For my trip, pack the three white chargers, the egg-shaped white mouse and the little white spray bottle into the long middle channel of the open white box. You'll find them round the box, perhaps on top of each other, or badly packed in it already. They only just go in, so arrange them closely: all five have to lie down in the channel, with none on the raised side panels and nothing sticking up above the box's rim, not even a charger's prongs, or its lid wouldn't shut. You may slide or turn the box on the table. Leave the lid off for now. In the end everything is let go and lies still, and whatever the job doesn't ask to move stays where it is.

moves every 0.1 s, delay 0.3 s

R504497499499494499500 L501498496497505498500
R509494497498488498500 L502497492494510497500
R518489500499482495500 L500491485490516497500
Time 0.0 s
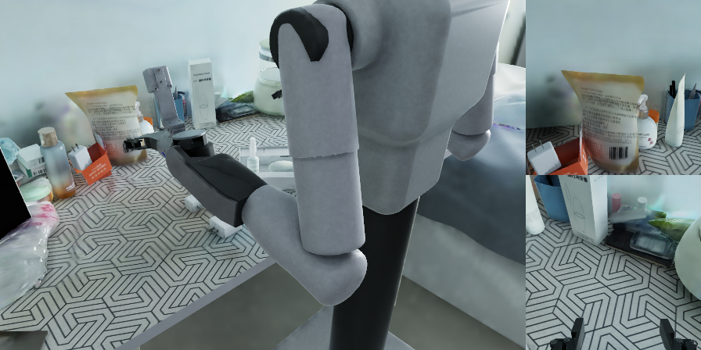C531 R511615548436559549561502579071e611606470 L431612475446528580583500556071e519602361

R522487498500477494500 L501490481488520495500
R526486501501476492500 L498486478486522497500
R527488500501475492500 L498487478485522498500
R526487501501475492500e540439549 L496488478485522500500
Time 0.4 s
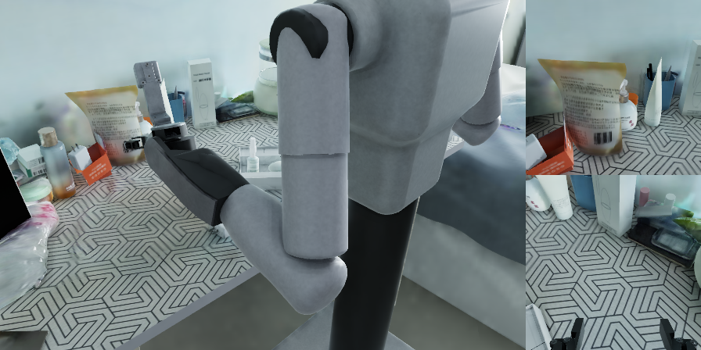C531 R515611544428563528538504592071e622598482 L434611471468542585593498536071e507598354

R527488501501475491500e532437543 L497490479485522501500
R527488501503475491500 L497490478484522502500
R525488500503475492500 L498490478484523503500
R525488498503475492500 L499490479484523504500
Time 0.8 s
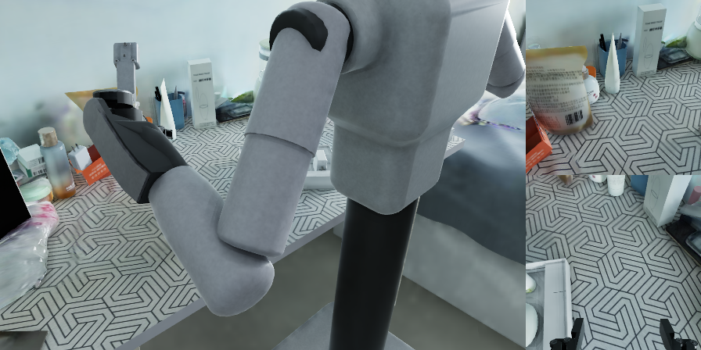C531 R525606542429570499501502600071e637578501 L436607462498560580600499503071e484585345

R524487499503475493500 L499491478484522505500
R523486500504475494500e497458521 L499490478485522506500
R522485501505476494500e493465518 L498491478486523507500e471447508
R518486502504481495500 L497490479487522509500e478461511
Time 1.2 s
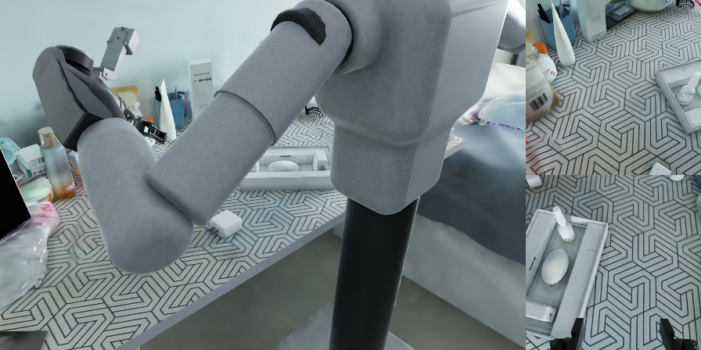C531 R534601539441577476464501593071e641559512 L437604453520576561595499469071e466564343

R511488503504486498500 L496489479487521510500
R506491504503494499500 L499489487491517508500
R502493505 L498490485492515507500e492458504
R499496502 L496491487494510505500e496469501
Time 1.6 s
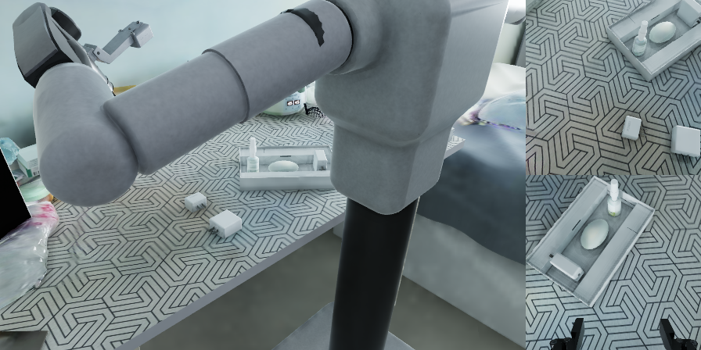C531 R542598537456582464438502579071e639547518 L438601445528588539581500442071e456548346

L495493489496506504500e499479499
L494494491497503503500e501486498
L495495496
L497496500
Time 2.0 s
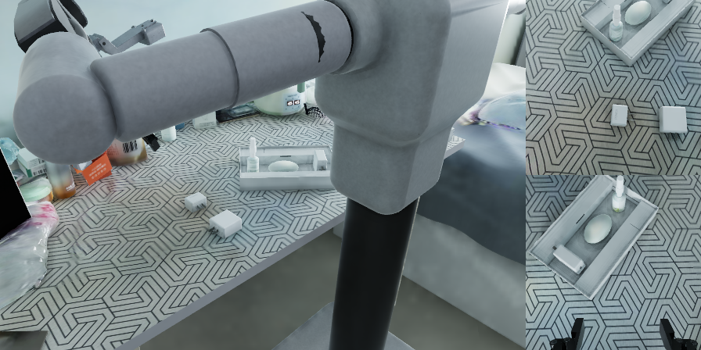C531 R542596539456583465438500578071e639543519 L439600442527592529574500432071e453539348

hold
Le502504498
Le502504498
Le502504498
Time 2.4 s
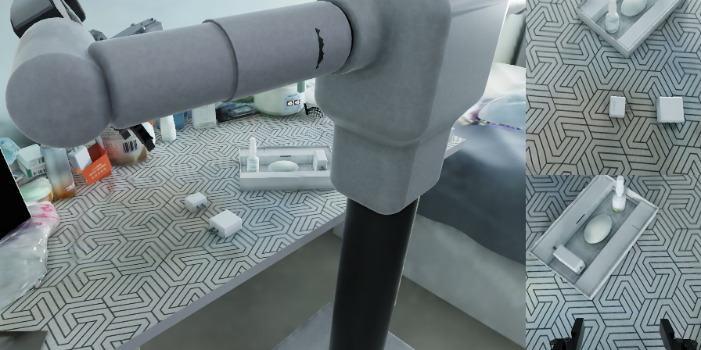C531 R542596539456583465438500578071e639543519 L437599442526592528573500432071e453536348

R502508493
R504517485
R509533470498503503500
R511544459495506505500
R518553452491512508500
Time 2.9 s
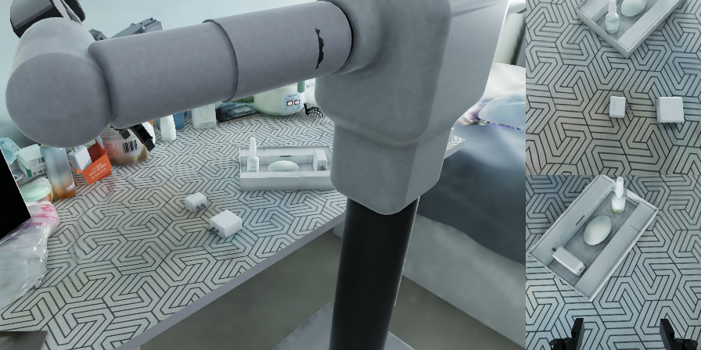C531 R542600535453581465439498579071e642538516 L438599442526592528573500432071e453536348

R517553450489518513500
R520549454488521516500
R518544456487522519500
R515539462489523520500
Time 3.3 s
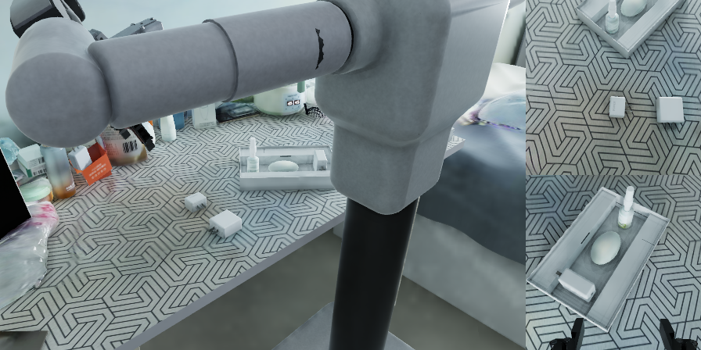C531 R544616521435569469454496588071e646530512 L438599442526592528573500432071e453536348

R514537463491522520500
R510529470494516515500
R508523476495511510500
R503510489498506506500
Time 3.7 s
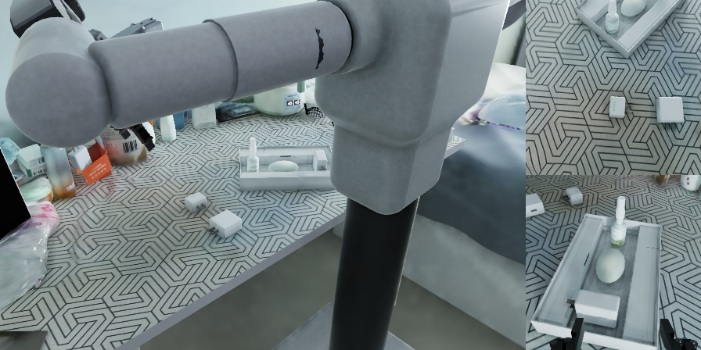C531 R548631506408538490488498599071e646534512 L438599442526592528573500432071e453536348

R502506493
hold
hold
hold
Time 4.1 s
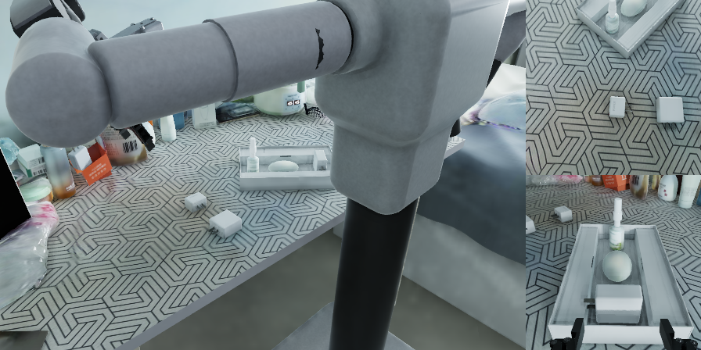C531 R550635502405532496496500600071e645543514 L438599442526592528573500432071e453536348

hold
R493505499
R485510499
R480510499
R478507499
R486503499
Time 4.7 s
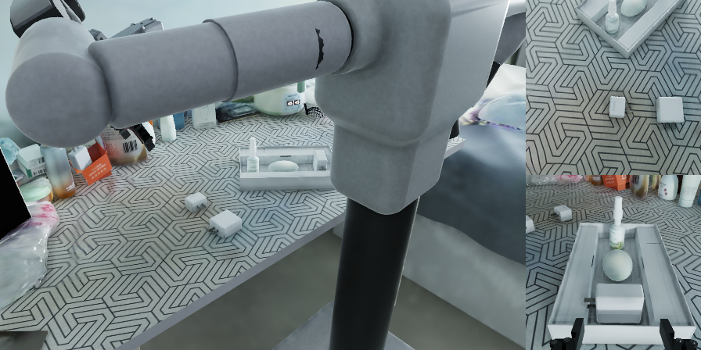C531 R547638501405532496496500600071e644545514 L438599442526592528573500432071e453536348

R495500500
hold
hold
R497501501
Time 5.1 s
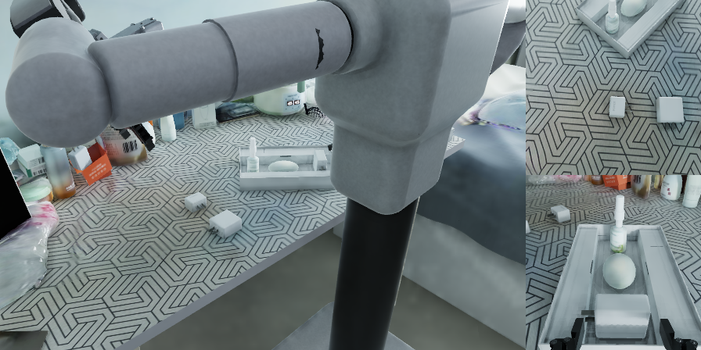C531 R542639501405531496496500600071e643550514 L438599442526592528573500432071e453536348

R494502501
R494502500
R494502500
R494502500
R495501501
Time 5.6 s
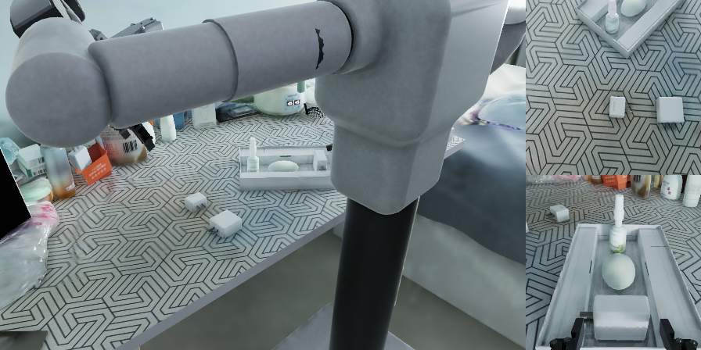C531 R540640501405531496496500600071e642551514 L438599442526592528573500432071e453536348

R494502501
R493502501
R494501500
R495501500
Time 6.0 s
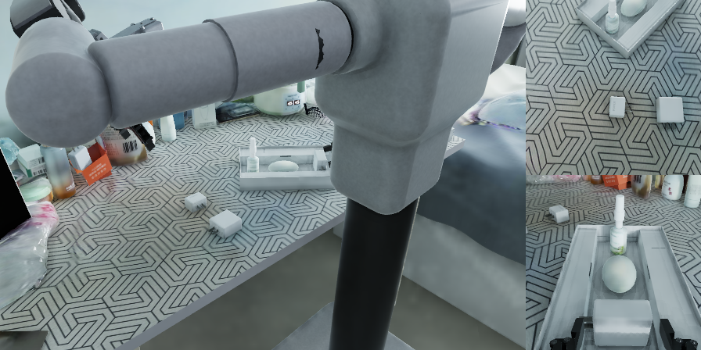C531 R538641501405532496496500600071e642553514 L438599442526592528573500432071e453536348

R494502500
R495502500
R498501501
R500500501
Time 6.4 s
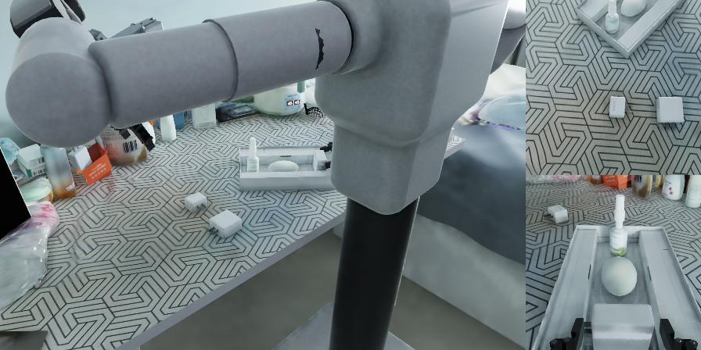C531 R536641501405531496496500600071e641554514 L438599442526592528573500432071e453536348

hold
hold
R499500501500500500473
R499500500500500500473
R500500500500500500483
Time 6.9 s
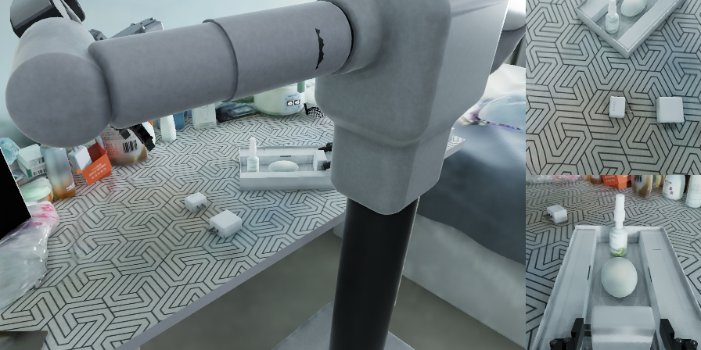C531 R536642501405531496496500600066e641555514 L438599442526592528573500432071e453536348

R500500500500500500487
R500500500500500500487
R500500500500500500487
R500497503
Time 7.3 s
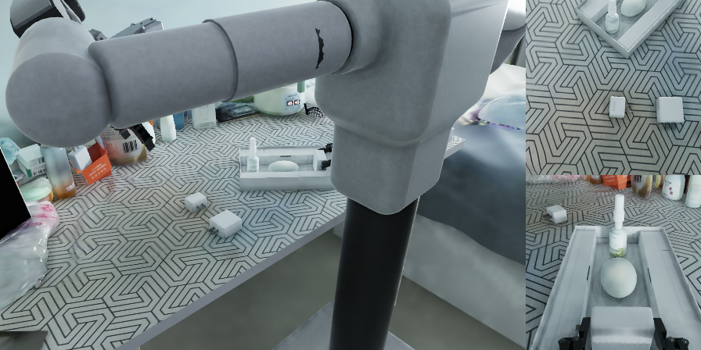C531 R536641501405531496496500600058e641554514 L438599442526592528573500432071e453536348

R500495505
R499489505
R499485502
R499476500500496497490
R499469499501493493490
R498473501504485486490
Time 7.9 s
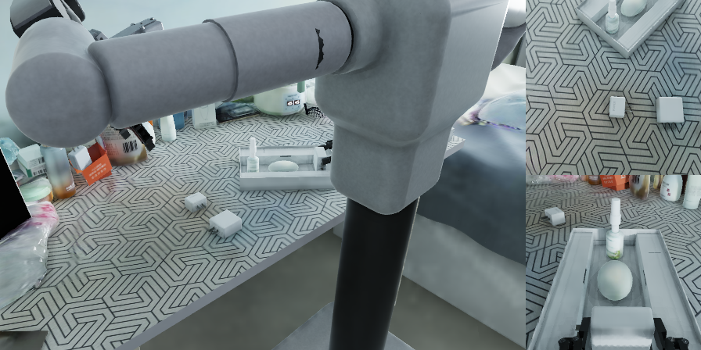C531 R536638502405532496496500600058e642550514 L438599442526592528573500432071e453536348

R498484500505478480490
R496486504508477480490
R494487503510476480490
R493490502512476481490
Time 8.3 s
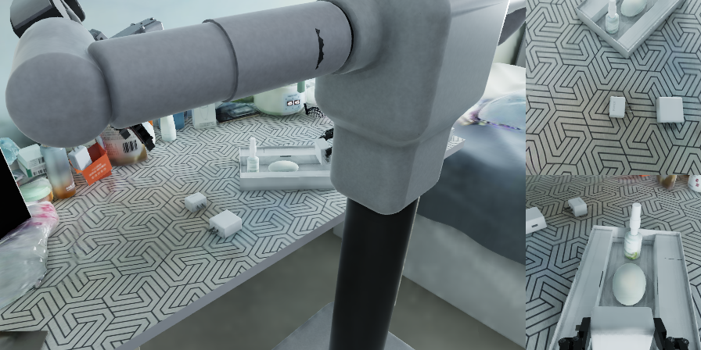C531 R537632500418552477474502597058e644540514 L438599442526592528573500432071e453536348

R490490502513476482490
R490493499514475483490
R487493498516475486490
R488495497517475487490
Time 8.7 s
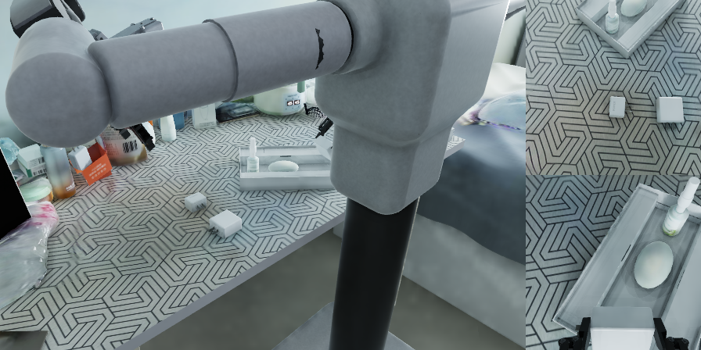C531 R538631500451579464443502582058e641542516 L438599442526592528573500432071e453536348

R488497495518475488490
R489500494519475489490
R490502494521474490490
R491504494522474492490
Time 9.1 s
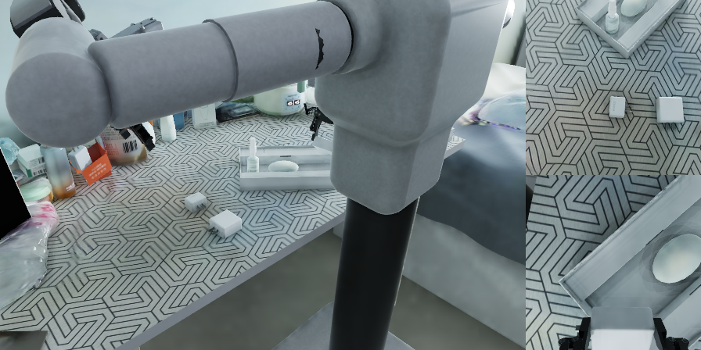C531 R536631501483595475418501557058e626555524 L438599442526592528573500432071e453536348

R493506495523474493490
R495507499524474495490
R495508500524474497490
R497507499518480498490
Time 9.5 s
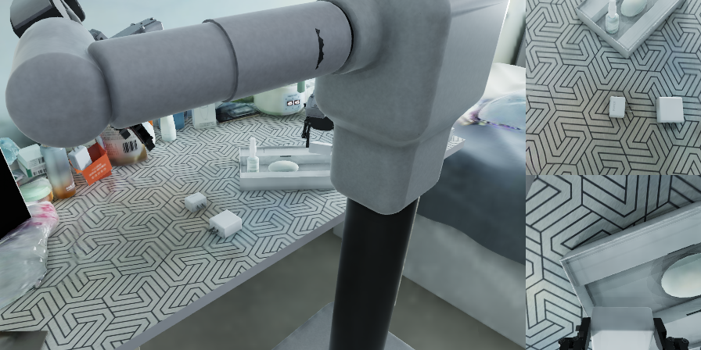C531 R534634499501600507402500520058e601553532 L438599442526592528573500432071e453536348

R499505499513486499490e458479499
R499503500507493499490e476486499
R500500500503497499490
hold
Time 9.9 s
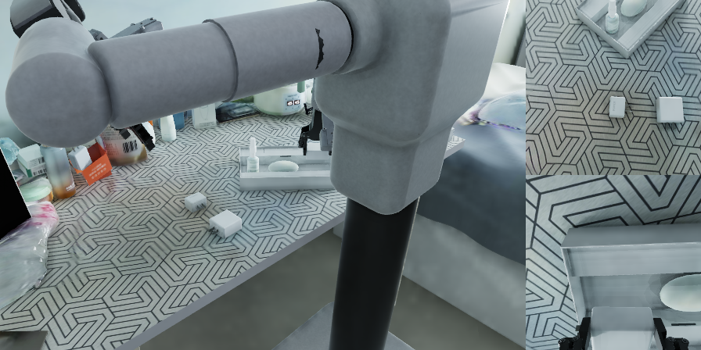C531 R532637499499596529400499498058e586546534 L438599442526592528573500432071e453536348

hold
hold
R501503501
R500506501
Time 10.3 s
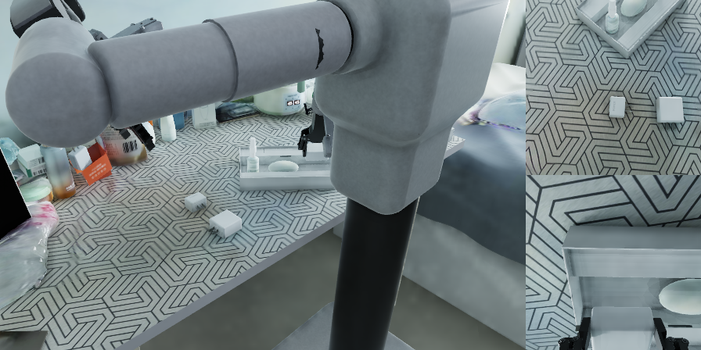C531 R532637499499595531400500495058e581544534 L438599442526592528573500432071e453536348

R500506500
R500507500e491489499
R500508500e488487499
R499504504
R500505502
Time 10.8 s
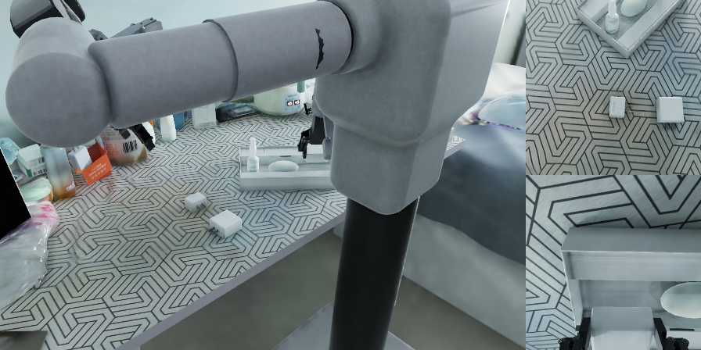C531 R532640498499595531400500495058e580543534 L438599442526592528573500432071e453536348

R500507500
R501507500e490492498
R500507500e489490498
R499506503
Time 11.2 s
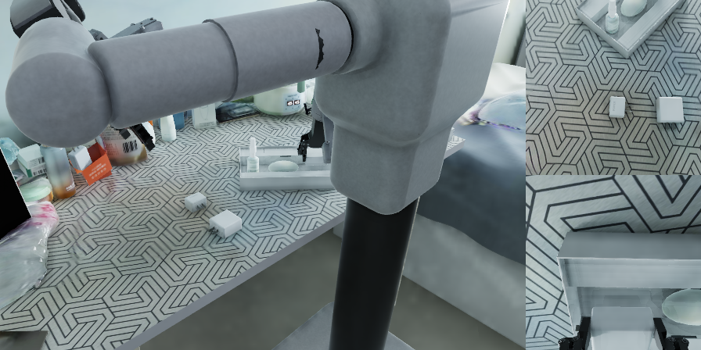C531 R532642499499595531400500495058e576541533 L438599442526592528573500432071e453536348

R500506501
R501506500
R500507500
R500507500
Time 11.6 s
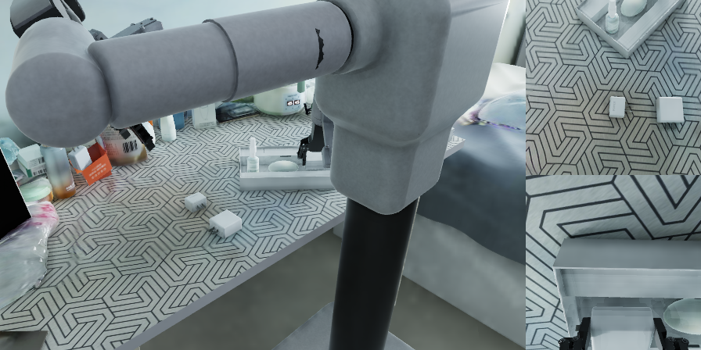C531 R532644499499595532400500495058e574540533 L438599442526592528573500432071e453536348

R501506502
R501506504e500497500
R501504504500500500514e499496500
R500500502500500500507
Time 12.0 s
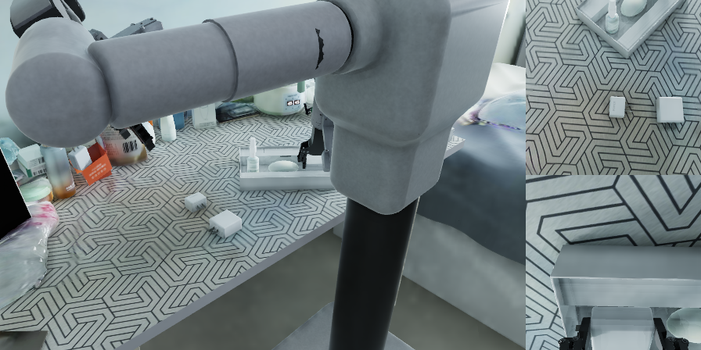C531 R532646499498595532400500495058e574541533 L438599442526592528573500432071e453536348

hold
hold
hold
hold
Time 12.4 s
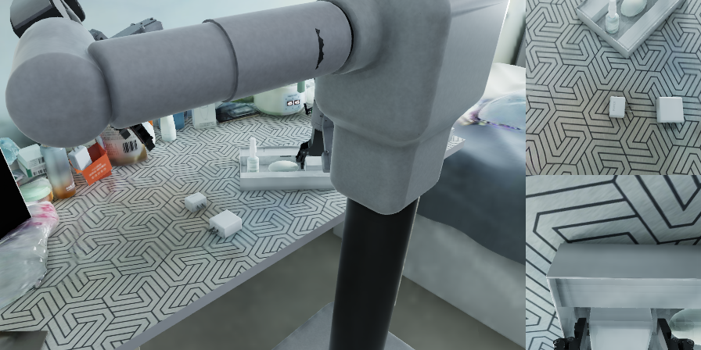C531 R532647500498595532400500495065e574540533 L438599442526592528573500432071e453536348

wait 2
R500489500
R500478500
R495478501489505500477
R491484502479511500477
R485489509474517503485
R483494508472518504500
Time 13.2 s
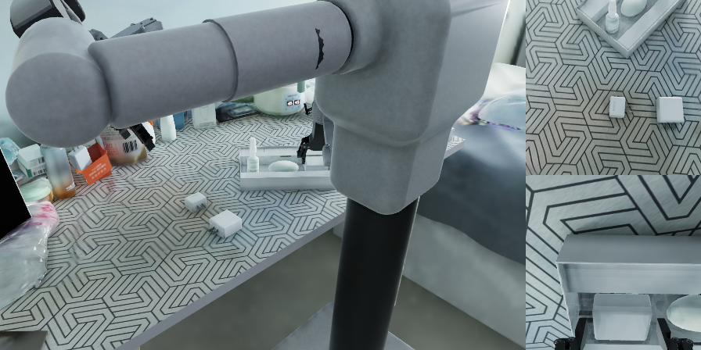C531 R533641498501597524400502496057e580538534 L438599442526592528573500432071e453536348

R482497510471519506500e539510499
R481498510471519507500
R480499513472519508500
R479500512472518509500
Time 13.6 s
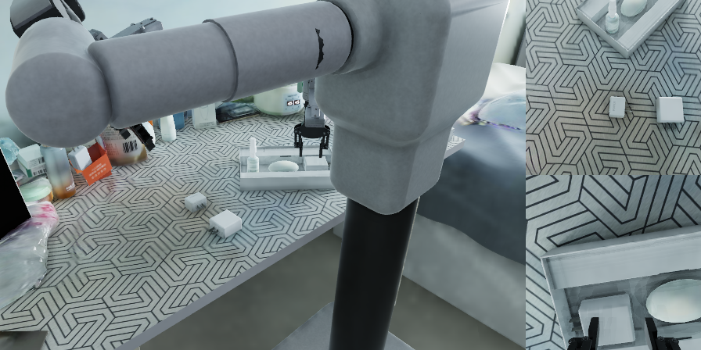C531 R526637499496598483402500519042e597540535 L438599442526592528573500432071e453536348

R479502512473518511500
R478503512474518512500
R479504511474517513500
R478505511475517515500
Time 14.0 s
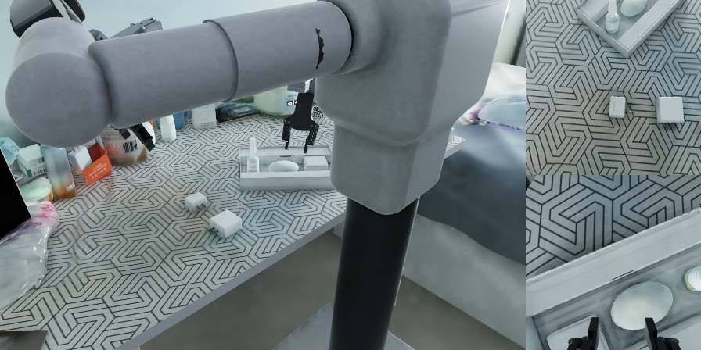C531 R515635502470578444411498546042e605548533 L438599442526592528573500432071e453536348

R479506509476517516500e500536490
R481506507478516516500e497540487
R487507504483512512500
R492508501488508509500
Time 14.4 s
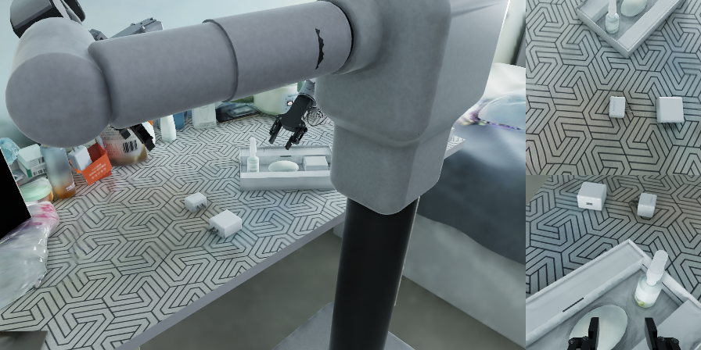C531 R505633506443548433423498564042e606557531 L438599442526592528573500432071e453536348

R496505500494504505500
R500505498
hold
hold
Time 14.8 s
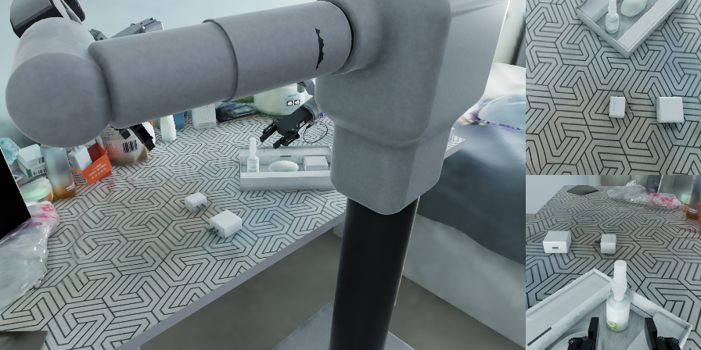C531 R501635508429527435432500574042e605566528 L438599442526592528573500432071e453536348

hold
R495496495
R491491490
R485493484
R482499482
R483503482
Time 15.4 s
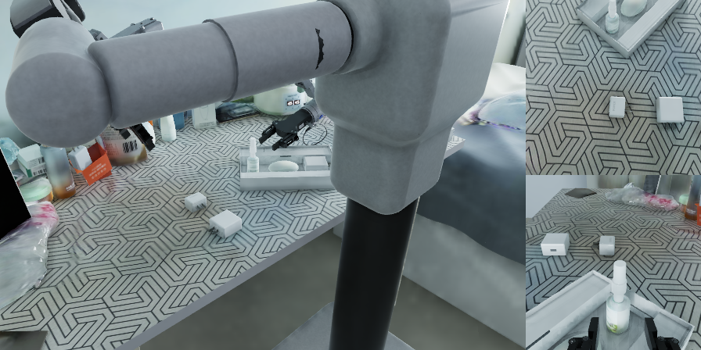C531 R498633506429526435433500574042e603567528 L438599442526592528573500432071e453536348

R487504484
R489505487
R491505488
R495504492500499499465
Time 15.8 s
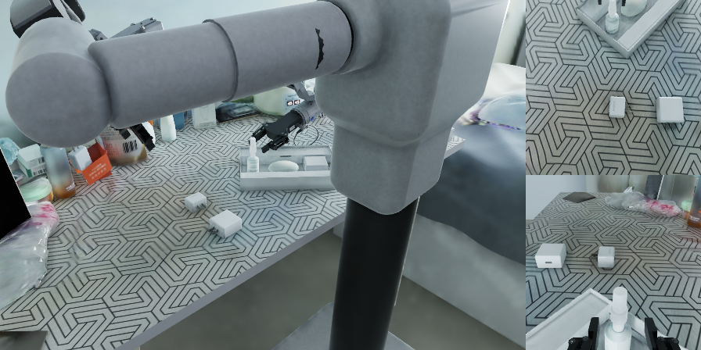C531 R492633500429526435433500574042e601568528 L438599442526592528573500432071e453536348

R499503497500499499465
R501502500501500499476
R501502500501500499491
R501502500500500499491
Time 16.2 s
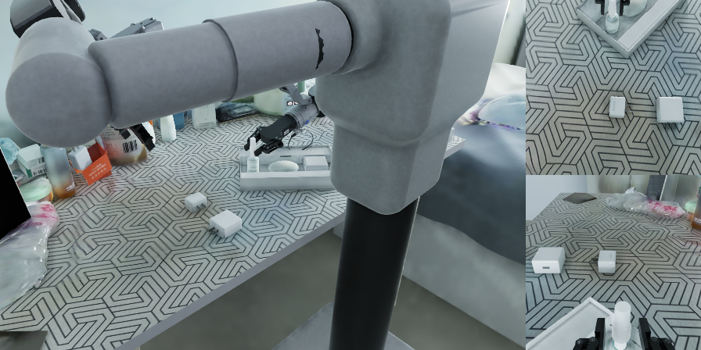C531 R490634497429526434432500573017e599569527 L438599442526592528573500432071e453536348

R501502500500500499491
hold
hold
hold
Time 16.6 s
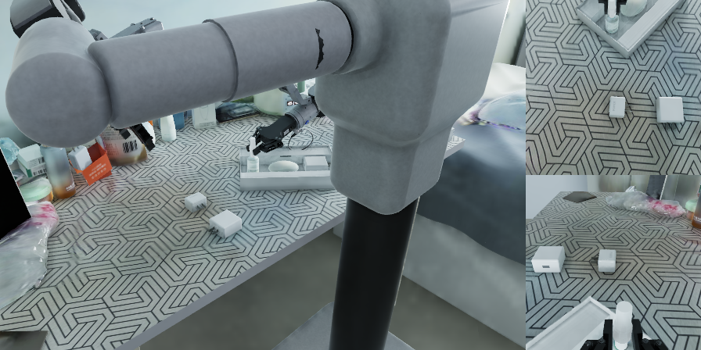C531 R490634497429526434432500573017e599569527 L438599442526592528573500432071e453536348

hold
R501491500 L508508498
R501481500 L515515496
R502466503501500500490 L529531491499501500500
R503458505502500499490 L538542489498502501500
R516454517508501494490 L547550486496502501500
R528454526513502489490 L549551485496502501500
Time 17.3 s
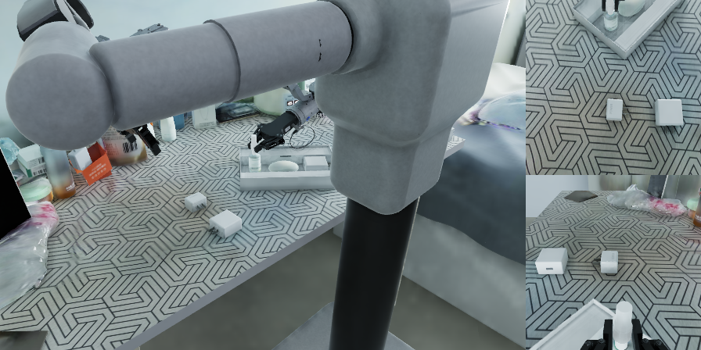C531 R491630497430529434432502573016e604564529 L443604441525592529573502432071e455537346

R537454536514502489490 L550550485497502500500
R542455537513502490490e545469490 L547547486497502500500
R544461540512502490490e541476485 L535535488497501500500
R545464540511502490490 L526524491
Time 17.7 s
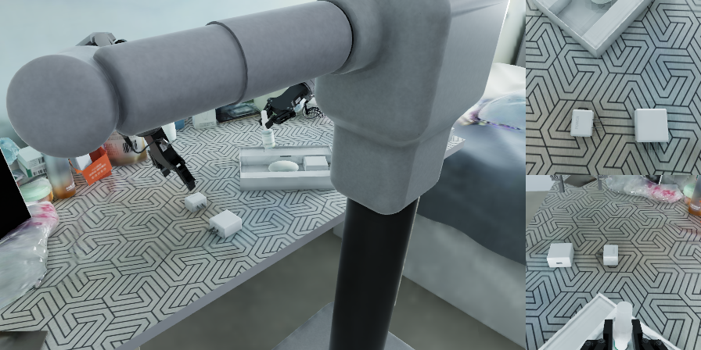C531 R502614506436548441433502574016e617551529 L460624437523594526571502430071e457537343

R547470541511502490490 L512512495
R547473542511502490490 L506504497
R545479540511502490490
R542482539510502491490
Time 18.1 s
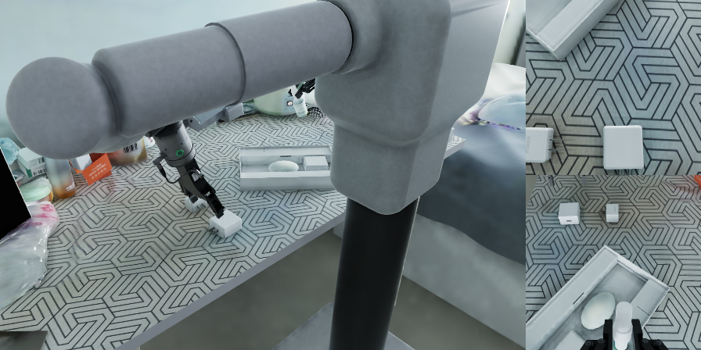C531 R525601524446570453435502576016e632541524 L471634434523594523571500430071e456538344

R531488529507502494490
R520493521506502496490
R510496509503500498490
R502496503
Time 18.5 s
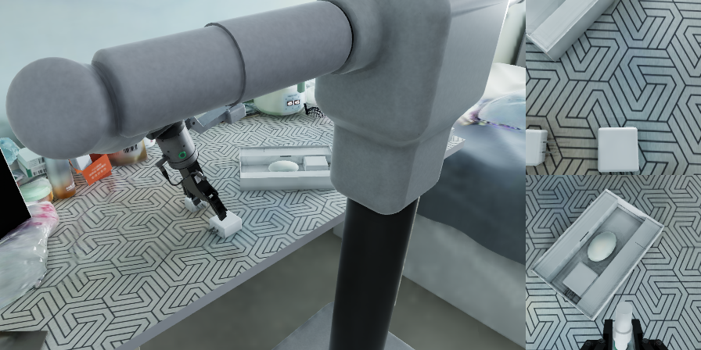C531 R541597537455582463437501578016e638538520 L471634434523594523571500429071e456538344

R499497500
R499497500
R499497500
R498497500
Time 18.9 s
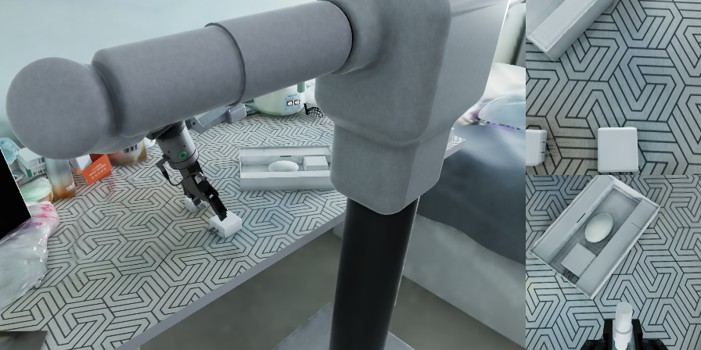C531 R542596538456583465437500578016e639537519 L471634434523595523571500429071e456538344

R499498500
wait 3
L507502507
L513503513500501500500
L518513515
L517523514
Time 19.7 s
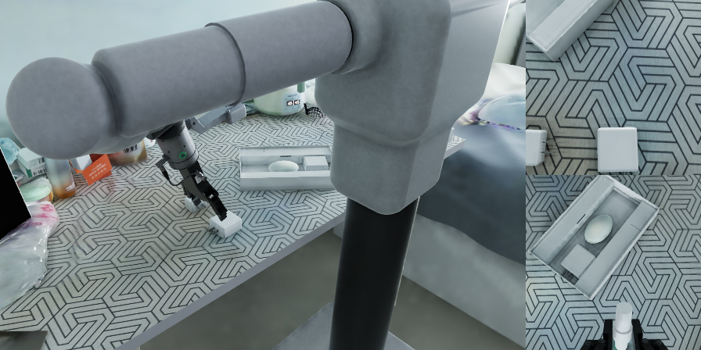C531 R542596538456583465437500578016e639537519 L471635435522595523571501430071e455539346

L514524508
L509520504
L505517502
L505516501
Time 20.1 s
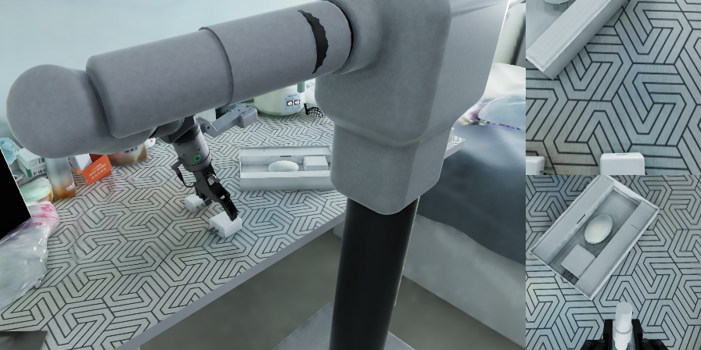C531 R542596538456583465437500578016e639537519 L477642441522595524570501429071e451543353

L504509500499500499465
L502504499499500499465
L500501500500500500476
L500501499500500500487
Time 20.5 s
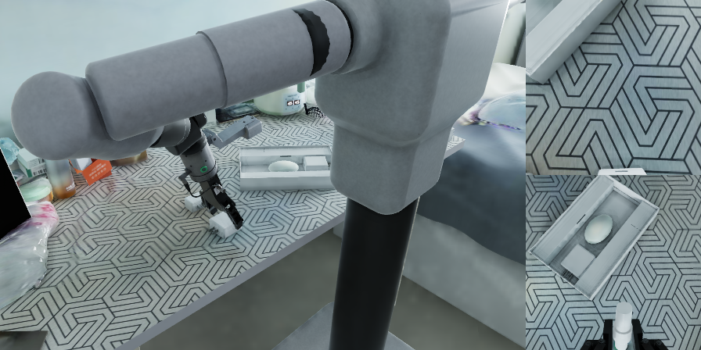C531 R542596538456583465437500578016e639537519 L479647442523595523570500429054e449546356

L500501499500500500487
L500501499500500500487
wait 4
L500491500
L500482500
L502473518500489500490
L505470534500479500490
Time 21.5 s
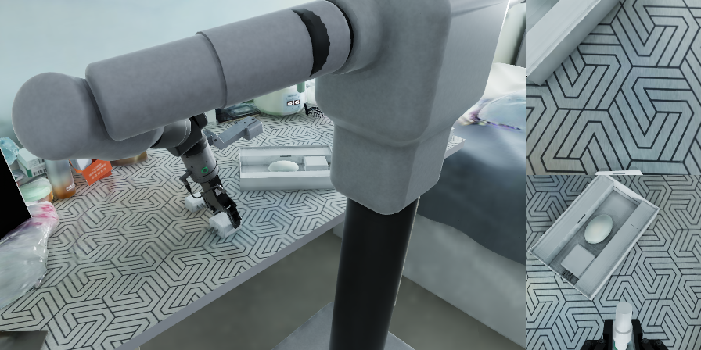C531 R542596538456583465437500578016e639537519 L479645442523595522570500428049e449546357

L512475551502477500490
L516483559501477500490
L520492562501479500490
L520495564501481500490
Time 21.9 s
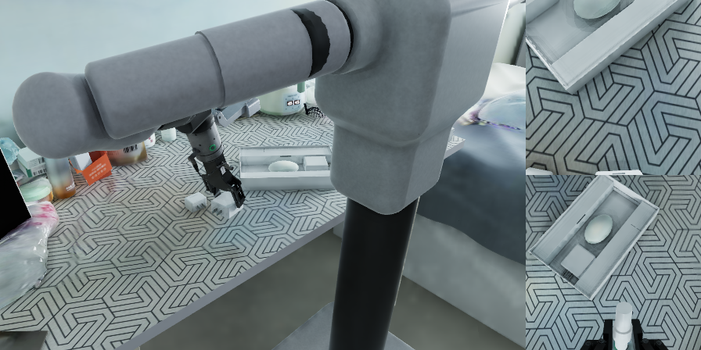C531 R542596538456583465437500578016e639537519 L480636453516595528586500450049e448550363

L521500565501480498490
L521501570501479498490e516536573
L520504568500479499490e515519576
L517504563500481500490e515506571
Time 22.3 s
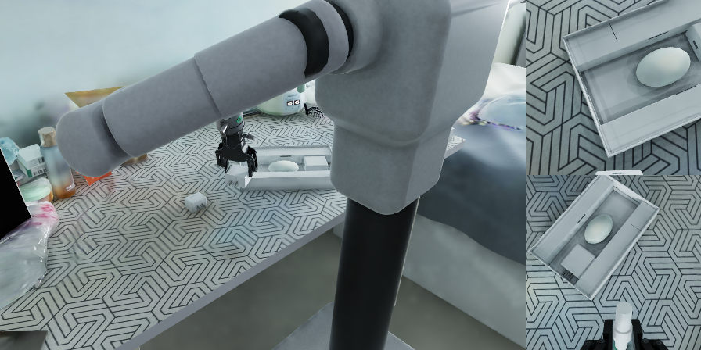C531 R542596538456583465437500578016e639537519 L487634479506595532598500480049e449567388

L511503544500488500490
L506502528500492501490
L502501513500496501490e501492516
L502500504e497491507
